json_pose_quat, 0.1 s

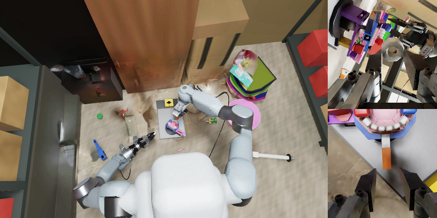R 480 -99 134, -11 9 -99, 66 76 0, 30. L 357 96 142, 53 -84 -6, 40 19 90, 26. Camera 51 38 1493, 34 -2 -94, -11 -99 -1
{"right": {"position": [0.480, -0.099, 0.134], "rotation": [0.068, -0.349, -0.934, -0.025], "gripper": 0.030}, "left": {"position": [0.357, 0.096, 0.142], "rotation": [0.684, 0.636, 0.355, 0.036], "gripper": 0.026}}

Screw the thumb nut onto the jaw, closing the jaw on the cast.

{"right": {"position": [0.480, -0.099, 0.133], "rotation": [0.067, -0.349, -0.934, -0.024], "gripper": 0.029}, "left": {"position": [0.355, 0.092, 0.130], "rotation": [0.678, 0.599, 0.425, 0.034], "gripper": 0.012}}
